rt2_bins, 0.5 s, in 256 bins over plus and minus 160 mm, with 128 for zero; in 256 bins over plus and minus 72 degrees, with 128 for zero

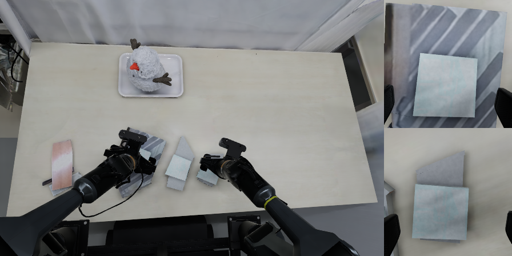R 217 -202 95, 13 -3 -99, -34 -94 -2, 98. L 254 91 93, 25 -8 -96, -32 -95 0, 97. Camera 154 -1 871, 25 -13 -96, -1 -99 13

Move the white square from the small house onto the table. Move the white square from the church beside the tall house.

0 125 132 126 128 128 126 3 128 129 127 127 123 128 2
